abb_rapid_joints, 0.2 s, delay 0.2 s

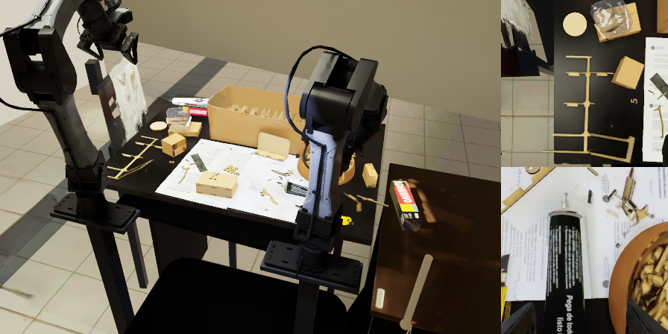R joints -12 86 52 -55 -32 -103, 257 -236 93, 13 52 -85, 99 -1 14, 53. L joints 14 77 98 -85 5 12, 271 326 314, 44 1 -90, 2 -100 0, 98. Camera -636 -347 712, 78 26 -57, 32 -95 0
T_ROB_R: MoveAbsJ [-11.7,86.0,52.4,-55.1,-32.1,-103.3], vmax, fine, tool0;
T_ROB_R: g_MoveTo 53.2;
T_ROB_L: MoveAbsJ [13.8,77.1,97.9,-84.7,5.4,11.5], vmax, fine, tool0;
T_ROB_L: g_MoveTo 98.2;

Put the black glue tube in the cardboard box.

T_ROB_R: MoveAbsJ [-1.0,85.4,43.2,-40.4,-26.2,-91.9], vmax, fine, tool0;
T_ROB_R: g_MoveTo 53.0;
